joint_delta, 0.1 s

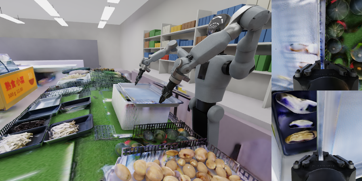R joints -75 -29 7 91 -63 29 25, 479 -521 234, 53 28 -80, -5 95 30, 12. L joints 104 70 -54 -111 -2 -18 14, 490 52 247, 30 -34 -89, 10 94 -32, 10. Camera 929 792 593, -31 -90 -29, -95 33 0

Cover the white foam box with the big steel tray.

R481512503435466505560488 L521533456517464520526490
